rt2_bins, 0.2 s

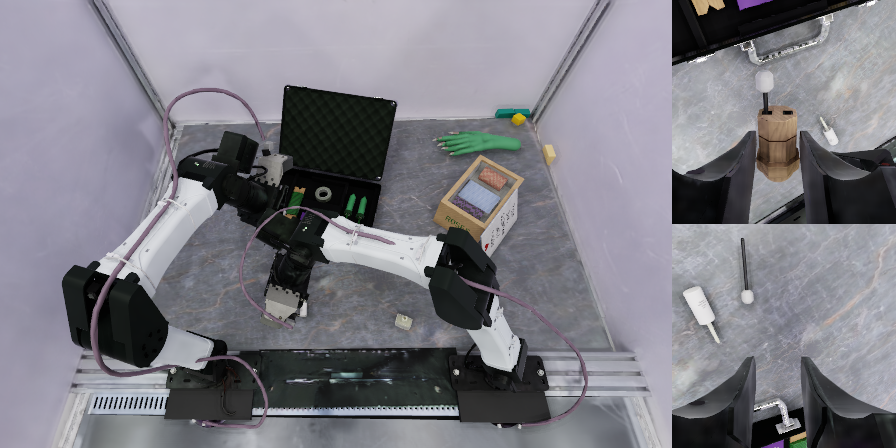R 165 155 97, -28 41 -87, 23 91 36, 32. L 285 174 160, 28 -38 -88, -48 -85 22, 30. Camera -112 15 859, 49 3 -87, 1 -100 -3

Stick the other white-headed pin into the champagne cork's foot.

0 128 126 128 127 128 128 164 128 128 128 129 128 127 255
